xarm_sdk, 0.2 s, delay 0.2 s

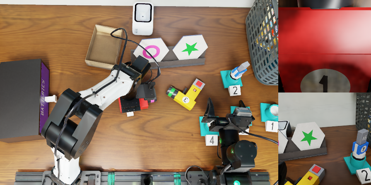R 243 -256 182, 100 -4 -8, -4 -100 -4, 98. L 296 57 29, 0 -1 -100, -99 -17 0, 75. Camera 26 34 900, 33 -2 -94, 0 -100 2
right.set_servo_cartesian([242.6, -256.3, 181.7, -151.8, -84.8, -30.5])
right.set_gripper_position(850)
left.set_servo_cartesian([296.0, 57.1, 29.2, -179.9, -0.6, -80.2])
left.set_gripper_position(655)

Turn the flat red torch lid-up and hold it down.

right.set_servo_cartesian([250.7, -246.3, 186.0, -147.9, -76.6, -32.7])
right.set_gripper_position(599)
left.set_servo_cartesian([298.1, 56.2, 57.1, -178.8, -2.0, -80.2])
left.set_gripper_position(301)
